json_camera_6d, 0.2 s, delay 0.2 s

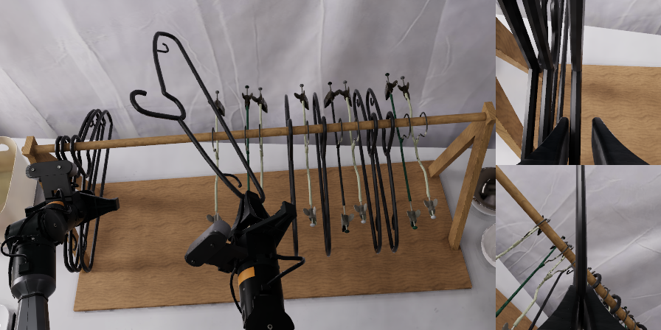R 3 56 754, -9 -72 69, 59 -59 -55, 4. L -313 65 950, 1 -17 99, 99 -10 -3, 16. Camera 1075, -8 -56 -83
{"right": {"position": [0.003, 0.056, 0.754], "rotation": [-0.805, -0.355, -0.476, 0.587, -0.593, -0.551], "gripper": 0.004}, "left": {"position": [-0.313, 0.065, 0.950], "rotation": [-0.100, -0.981, -0.167, 0.995, -0.097, -0.030], "gripper": 0.016}}

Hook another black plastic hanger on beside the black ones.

{"right": {"position": [0.003, 0.056, 0.754], "rotation": [-0.804, -0.356, -0.476, 0.588, -0.592, -0.550], "gripper": 0.000}, "left": {"position": [-0.312, 0.083, 0.895], "rotation": [-0.099, -0.980, -0.174, 0.995, -0.096, -0.025], "gripper": 0.018}}
